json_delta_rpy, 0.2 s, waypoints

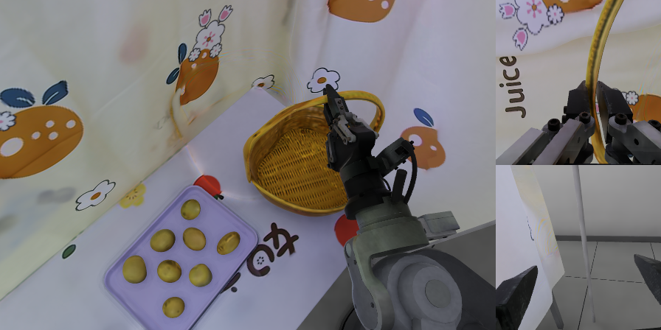R 424 -335 203, 93 26 -28, 26 -96 -1, 88. L 568 89 357, 82 -57 -2, 6 12 -99, 10. Camera 449 386 753, 28 -29 -91, -72 -69 -1

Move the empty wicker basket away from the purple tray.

{"left": {"position": {"x": 9.0, "y": 54.2, "z": 16.6}, "rotation": {"roll": 0.1, "pitch": -0.3, "yaw": 3.9}, "grip": 0.00}}
